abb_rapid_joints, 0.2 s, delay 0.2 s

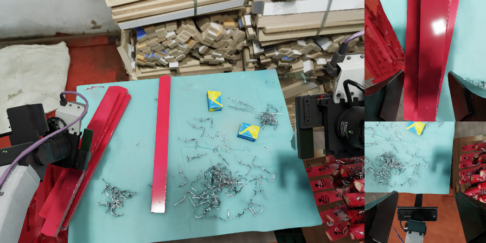R joints -11 85 111 -87 -5 -10, 276 -270 308, 48 0 -87, 1 -100 0, 87. L joints 8 96 68 -37 11 27, 368 264 85, 45 -13 -88, -35 -93 -5, 65. Camera 148 -5 764, 38 -3 -92, -10 -99 -1
T_ROB_R: MoveAbsJ [-10.6,85.1,110.9,-87.1,-5.3,-9.6], vmax, fine, tool0;
T_ROB_R: g_MoveTo 87.0;
T_ROB_L: MoveAbsJ [7.7,95.8,68.2,-36.5,10.8,26.7], vmax, fine, tool0;
T_ROB_L: g_MoveTo 65.3;

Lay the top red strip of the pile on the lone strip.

T_ROB_L: MoveAbsJ [7.3,96.0,67.8,-35.4,12.2,27.7], vmax, fine, tool0;
T_ROB_L: g_MoveTo 64.7;
